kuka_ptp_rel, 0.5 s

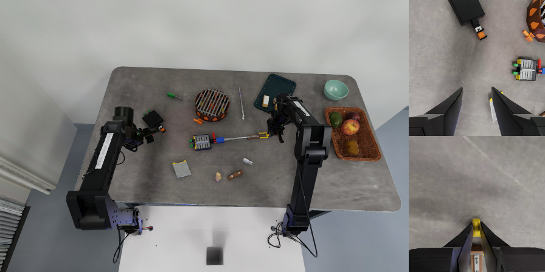R joints -1 127 100 -60 -9 83, 432 -286 15, 0 10 -99, -99 -13 -1, 9. L joints 1 78 65 -54 14 -17, 312 270 156, 36 -21 -91, 21 -93 30, 37. Camera -126 47 979, 49 -1 -87, 1 -100 2

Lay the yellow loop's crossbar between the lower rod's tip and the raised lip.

R: PTP_REL {A1 0.14, A2 -0.03, A3 -0.04, A4 0.01, A5 0.05, A6 0.15}
R: GRIP(0.0)
L: GRIP(38.3)
